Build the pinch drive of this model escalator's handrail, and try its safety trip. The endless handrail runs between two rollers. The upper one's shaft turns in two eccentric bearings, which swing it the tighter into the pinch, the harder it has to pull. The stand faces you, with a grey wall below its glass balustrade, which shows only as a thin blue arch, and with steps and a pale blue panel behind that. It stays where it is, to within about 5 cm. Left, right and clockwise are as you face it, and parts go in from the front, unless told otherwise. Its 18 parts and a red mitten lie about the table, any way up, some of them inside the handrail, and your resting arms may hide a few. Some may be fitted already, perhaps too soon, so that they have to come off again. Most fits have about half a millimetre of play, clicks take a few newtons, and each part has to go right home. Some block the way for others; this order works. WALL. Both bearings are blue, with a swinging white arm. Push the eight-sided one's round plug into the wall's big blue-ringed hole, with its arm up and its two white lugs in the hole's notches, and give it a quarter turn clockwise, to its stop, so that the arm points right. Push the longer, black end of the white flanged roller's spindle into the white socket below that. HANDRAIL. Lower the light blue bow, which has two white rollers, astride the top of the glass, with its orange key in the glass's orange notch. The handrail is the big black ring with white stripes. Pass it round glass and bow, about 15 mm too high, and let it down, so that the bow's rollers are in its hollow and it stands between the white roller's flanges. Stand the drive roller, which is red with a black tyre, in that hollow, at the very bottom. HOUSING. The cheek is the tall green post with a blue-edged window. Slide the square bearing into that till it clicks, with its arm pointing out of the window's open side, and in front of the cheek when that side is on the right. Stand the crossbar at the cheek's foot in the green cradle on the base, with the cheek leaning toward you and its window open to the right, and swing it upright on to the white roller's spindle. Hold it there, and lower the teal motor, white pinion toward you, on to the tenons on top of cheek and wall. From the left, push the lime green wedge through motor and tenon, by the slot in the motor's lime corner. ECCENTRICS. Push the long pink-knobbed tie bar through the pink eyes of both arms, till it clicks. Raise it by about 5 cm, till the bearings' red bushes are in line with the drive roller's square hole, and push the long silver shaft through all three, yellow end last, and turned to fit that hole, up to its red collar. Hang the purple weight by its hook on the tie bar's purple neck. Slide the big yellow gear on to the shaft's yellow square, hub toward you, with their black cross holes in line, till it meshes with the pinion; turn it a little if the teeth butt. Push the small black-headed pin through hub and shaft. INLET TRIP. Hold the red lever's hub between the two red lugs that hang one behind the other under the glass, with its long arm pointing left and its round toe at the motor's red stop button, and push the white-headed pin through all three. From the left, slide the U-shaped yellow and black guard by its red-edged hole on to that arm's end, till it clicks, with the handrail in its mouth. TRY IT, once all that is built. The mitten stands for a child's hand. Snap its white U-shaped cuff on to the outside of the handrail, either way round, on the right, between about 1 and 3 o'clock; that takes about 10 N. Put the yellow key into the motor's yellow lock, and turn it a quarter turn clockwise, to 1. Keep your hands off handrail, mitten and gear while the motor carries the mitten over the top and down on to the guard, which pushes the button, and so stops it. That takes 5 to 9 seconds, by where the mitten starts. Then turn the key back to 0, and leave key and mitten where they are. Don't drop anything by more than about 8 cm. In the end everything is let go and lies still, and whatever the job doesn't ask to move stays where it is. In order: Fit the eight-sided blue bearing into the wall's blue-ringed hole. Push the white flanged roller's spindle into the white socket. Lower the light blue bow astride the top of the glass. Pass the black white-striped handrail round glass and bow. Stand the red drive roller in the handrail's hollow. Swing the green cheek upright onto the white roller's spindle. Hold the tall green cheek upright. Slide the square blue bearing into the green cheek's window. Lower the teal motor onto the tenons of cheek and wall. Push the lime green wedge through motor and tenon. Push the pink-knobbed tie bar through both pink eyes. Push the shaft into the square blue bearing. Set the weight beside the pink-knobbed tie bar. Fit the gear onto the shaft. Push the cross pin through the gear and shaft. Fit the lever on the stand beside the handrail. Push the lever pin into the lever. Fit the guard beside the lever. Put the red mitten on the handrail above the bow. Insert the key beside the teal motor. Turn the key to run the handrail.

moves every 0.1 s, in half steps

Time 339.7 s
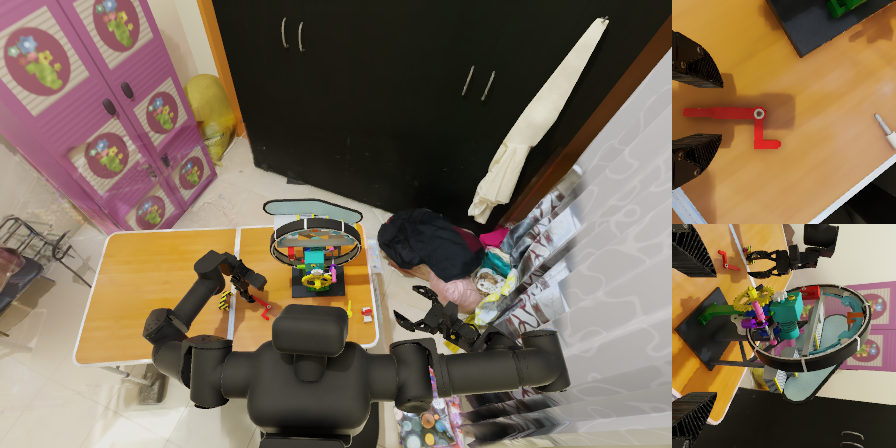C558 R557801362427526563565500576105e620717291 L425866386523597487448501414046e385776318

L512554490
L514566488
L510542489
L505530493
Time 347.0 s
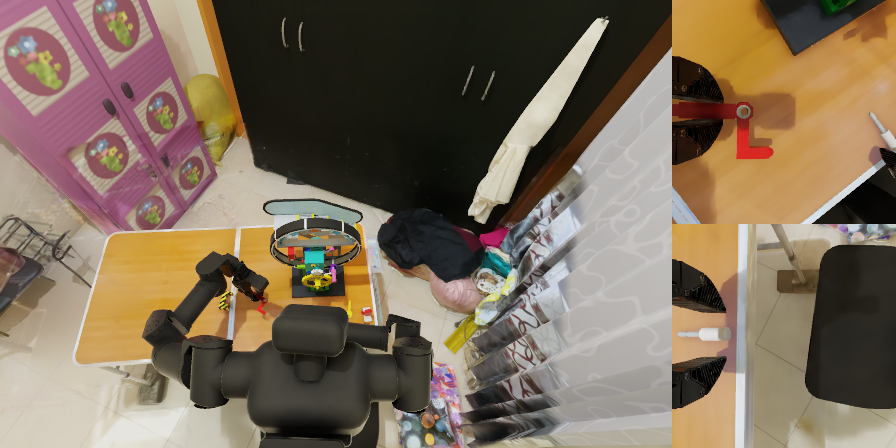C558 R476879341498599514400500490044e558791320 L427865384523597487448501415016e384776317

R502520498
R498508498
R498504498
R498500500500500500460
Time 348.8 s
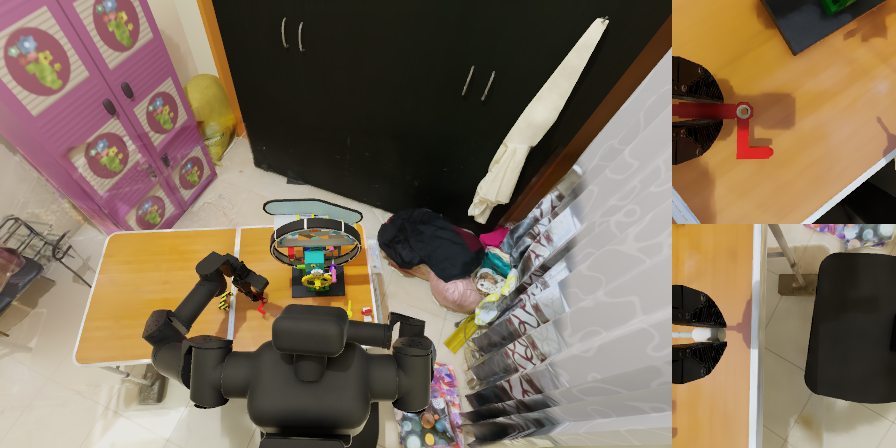C558 R476864340499599514400500490013e561790321 L427865384523597487448501415016e384776317

hold
hold
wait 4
R499492506498500502490 L502494502504498501490
R498482512497500506490 L504488503508496499490
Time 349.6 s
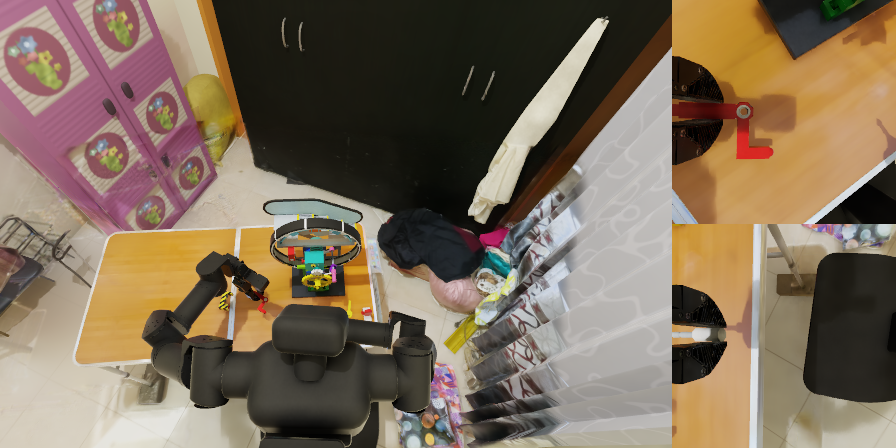C558 R476863340498599512400499490013e562789321 L427864385523597489449503414016e383775316

R499456530494502513490 L508474503521494495490
R500436540489502519490 L511462506534490491490
R503410559495504521490 L517446505542488488490
R507396562497504522490 L522440503546486489490
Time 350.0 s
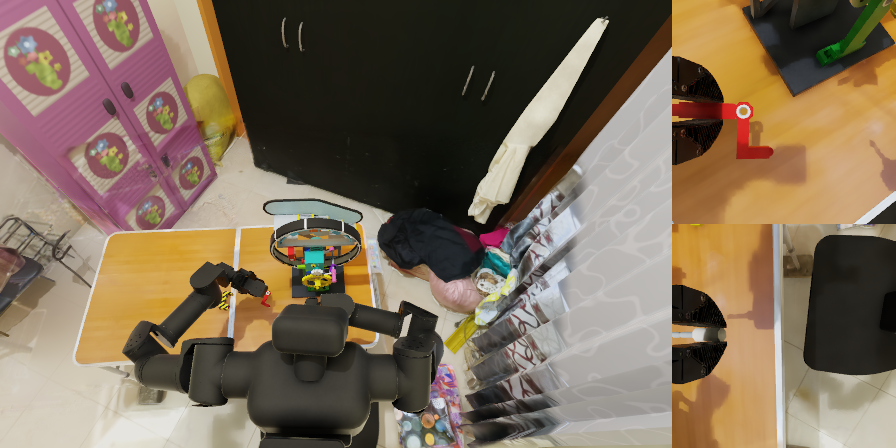C558 R476849348484599505401485493014e569784326 L430854389530594519458530415016e374771304

R508380564503502523490 L524432502552486488490
R510372568507502521490 L526430500555484486490
R508366564509504518490 L527430498555484486490
R506366564512506514490 L529430498555484486490
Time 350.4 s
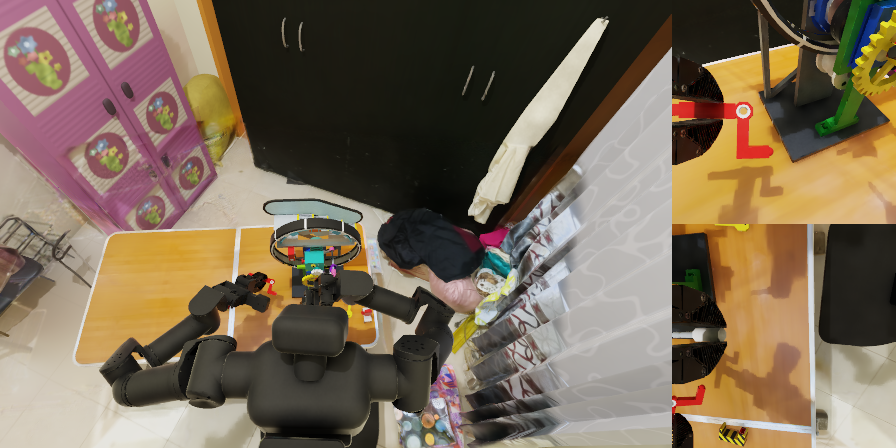C558 R478823360471595509404471494014e576776331 L436837393534572560473569432016e368765288

R501370559510506514490 L528432500553484486490
R499374557508506513490e514450541 L530432501553484484490
R501388549510506512490e514448539 L528432502555484484490
R502400541511504508490 L528436502553484486490e552556441
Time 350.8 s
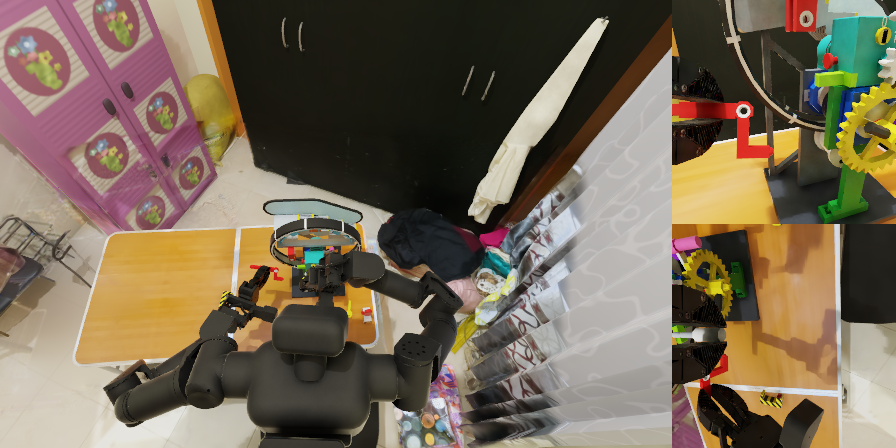C558 R478798370463592515407463496014e579767338 L441820396531536588488593466016e373770277

R501436522507502505490 L526444502547484487490e560560451
R500460516506502503490 L522450503543484486490
R499484504e512472512 L524460504536488489490
R498494502e515470510 L527468506528490492490
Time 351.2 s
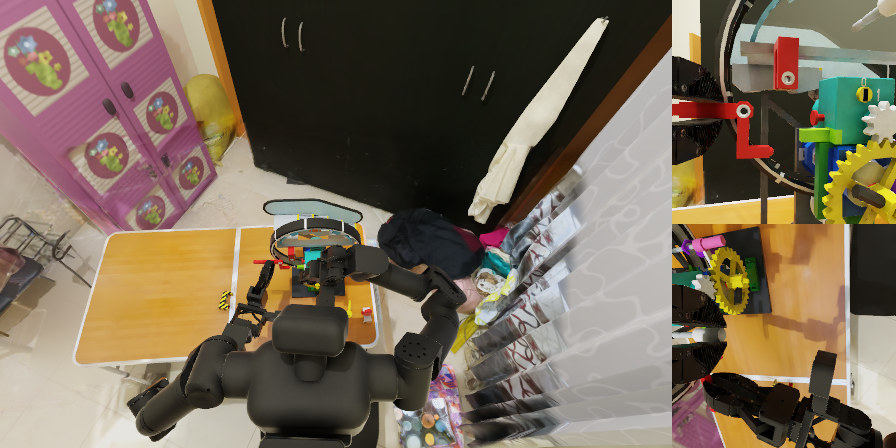C558 R478791372461590518408461496014e580763341 L446809398523505597499600496016e384782270

R504502501 L535482507515494496490
L546496505506498499490
L540500504
Re511480506 L532502503
